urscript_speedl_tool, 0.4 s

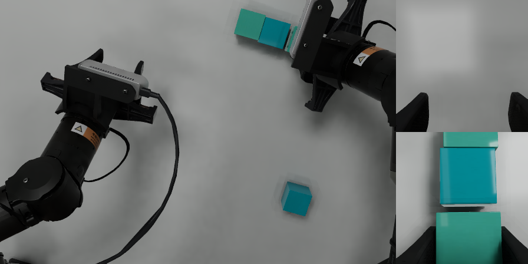R 166 526 327, -32 66 68, 26 -62 74, 41. L -120 524 288, 25 32 91, 96 7 -29, 58. Camera 930, 0 95 33, 100 0 0

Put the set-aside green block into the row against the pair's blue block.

speedl(in_tool([-0.013, 0.005, 0.028, 0.00, 0.00, 0.00]), a=5) # right
rq_move(255) # right
speedl(in_tool([0.000, 0.000, 0.000, 0.00, 0.00, 0.00]), a=5) # left
rq_move(108) # left
